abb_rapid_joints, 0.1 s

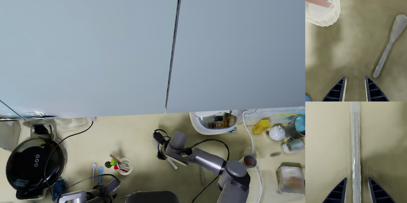R joints -54 -45 58 -96 125 -72 113, 405 -113 29, 21 15 -97, 59 -81 0, 28. L joints -23 83 -67 -143 26 46 58, 207 166 47, 26 -36 -90, -79 -62 2, 26. Camera 70 -25 1315, 46 -3 -89, -6 -100 0
T_ROB_R: MoveAbsJ [-54.2,-44.5,58.1,-96.2,124.7,-72.2,113.2], vmax, fine, tool0;
T_ROB_R: g_MoveTo 28.3;
T_ROB_L: MoveAbsJ [-23.5,82.6,-67.1,-143.1,25.8,45.7,58.0], vmax, fine, tool0;
T_ROB_L: g_MoveTo 26.1;

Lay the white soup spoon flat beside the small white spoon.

T_ROB_L: MoveAbsJ [-27.7,79.3,-70.5,-140.8,29.3,43.7,67.4], vmax, fine, tool0;
T_ROB_L: g_MoveTo 25.8;
